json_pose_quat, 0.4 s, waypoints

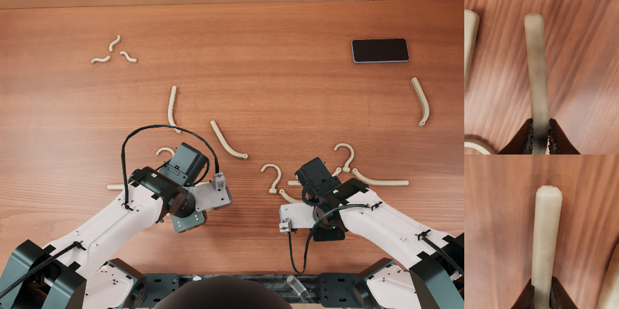R 148 -165 15, 0 -1 -100, 100 6 0, 11. L 169 115 54, 1 -20 -98, -95 -31 6, 11. Camera 13 11 930, 31 3 -95, 0 -100 -3
{"right": {"position": [0.148, -0.165, 0.015], "rotation": [0.003, 0.687, 0.727, -0.003], "gripper": 0.011}, "left": {"position": [0.169, 0.115, 0.054], "rotation": [0.081, 0.807, -0.581, 0.062], "gripper": 0.011}}

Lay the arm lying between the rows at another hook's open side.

{"right": {"gripper": 0.000}, "left": {"position": [0.147, 0.120, 0.044], "rotation": [0.121, 0.699, -0.697, 0.110], "gripper": 0.000}}
